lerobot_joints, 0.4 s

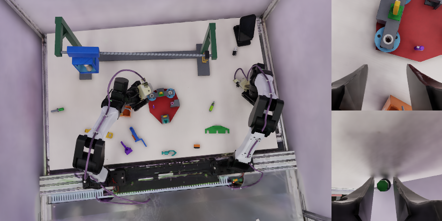R joints -20 125 83 -62 17 -50, 274 -482 10, -31 -20 -93, 55 -84 -1, 31. L joints -20 103 63 -14 33 39, 364 89 72, 26 -69 -68, -94 -34 -1, 57. Camera 40 21 1391, 19 -3 -98, -10 -99 1
{"right_j1.pos": -19.9, "right_j2.pos": 124.6, "right_j3.pos": 83.3, "right_j4.pos": -62.4, "right_j5.pos": 17.4, "right_j6.pos": -50.4, "right_grip.pos": 35, "left_j1.pos": -20.2, "left_j2.pos": 102.8, "left_j3.pos": 62.9, "left_j4.pos": -14.2, "left_j5.pos": 33.4, "left_j6.pos": 39.2, "left_grip.pos": 66}

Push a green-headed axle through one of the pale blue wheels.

{"right_j1.pos": -20.0, "right_j2.pos": 123.8, "right_j3.pos": 83.2, "right_j4.pos": -62.2, "right_j5.pos": 17.4, "right_j6.pos": -50.5, "right_grip.pos": 35, "left_j1.pos": -20.2, "left_j2.pos": 102.8, "left_j3.pos": 62.9, "left_j4.pos": -14.2, "left_j5.pos": 33.4, "left_j6.pos": 39.2, "left_grip.pos": 66}
